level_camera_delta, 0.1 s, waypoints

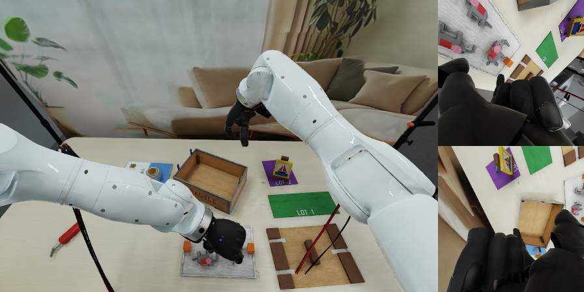R 85 448 507, 16 90 -40, 35 -43 -83, 76, tips -35 -104 204, -31 -199 198, -20 -127 109, -5 -129 101, 11 -125 93. L 15 602 211, -4 100 6, 100 4 -2, 55, tips -39 100 194, -36 166 191, -33 122 110, -15 126 104, -3 128 97. Camera 704, -1 70 72, 100 1 0

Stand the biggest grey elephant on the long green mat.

R500500500501500499503t501499500i500500500m500500500r500500500l500500500 L514514488526520492502m500500500
